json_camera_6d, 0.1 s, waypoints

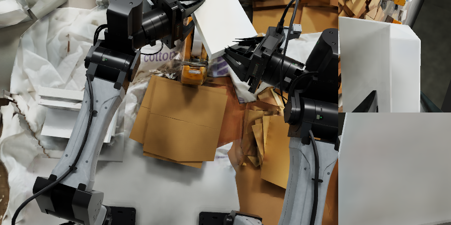R 103 -123 599, -84 -46 28, -3 56 83, 13. L 59 -218 665, 83 -45 34, 3 -57 -82, 33. Camera 983, 0 -17 -98
{"right": {"position": [0.103, -0.123, 0.599], "rotation": [0.542, -0.690, 0.479, -0.028, 0.555, 0.831], "gripper": 0.013}, "left": {"position": [0.059, -0.218, 0.665], "rotation": [-0.563, -0.690, 0.455, 0.031, -0.568, -0.823], "gripper": 0.033}}

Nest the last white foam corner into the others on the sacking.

{"right": {"position": [0.103, -0.123, 0.599], "rotation": [0.540, -0.695, 0.474, -0.026, 0.549, 0.835], "gripper": 0.008}, "left": {"position": [0.059, -0.218, 0.665], "rotation": [-0.563, -0.686, 0.461, 0.026, -0.571, -0.820], "gripper": 0.007}}
